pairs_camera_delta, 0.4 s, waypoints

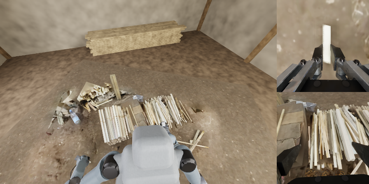R 254 369 1268, -16 -26 95, 98 -17 11, 101. L -592 814 1227, -21 54 82, 38 -73 58, 15. Camera 1472, -3 -63 -78

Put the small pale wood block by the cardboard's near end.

L: position x=-4 y=-44 z=-51 rotation rx=+0.1 ry=-0.1 rz=+0.4 grip=-15
